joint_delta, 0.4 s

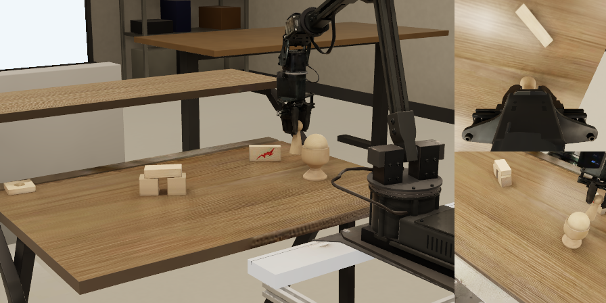R joints -16 20 4 1 67 -29, 346 -105 81, -1 0 -100, 21 -98 0, 19. Camera -623 732 366, 79 -56 -25, -58 -82 -1

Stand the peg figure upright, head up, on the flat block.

R591447468498575589481
